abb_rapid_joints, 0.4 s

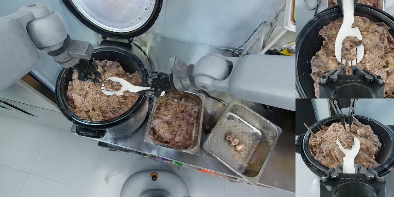R joints -116 -64 72 105 107 -8 -20, 476 79 299, 19 73 -66, 97 -26 0, 32. L joints 101 59 -48 -88 -60 -1 61, 518 234 308, 10 -20 -97, -96 26 -15, 16. Camera 180 52 876, 40 -1 -91, -4 -100 0
T_ROB_R: MoveAbsJ [-116.2,-64.2,72.0,104.7,107.0,-8.4,-19.5], vmax, fine, tool0;
T_ROB_R: g_MoveTo 31.7;
T_ROB_L: MoveAbsJ [101.0,58.6,-48.1,-87.9,-60.1,-1.2,61.1], vmax, fine, tool0;
T_ROB_L: g_MoveTo 16.0;

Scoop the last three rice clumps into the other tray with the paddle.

T_ROB_R: MoveAbsJ [-115.1,-65.9,73.2,104.3,111.7,-12.0,-16.4], vmax, fine, tool0;
T_ROB_R: g_MoveTo 0.0;
T_ROB_L: MoveAbsJ [104.4,58.9,-48.4,-82.2,-57.9,-7.2,63.1], vmax, fine, tool0;
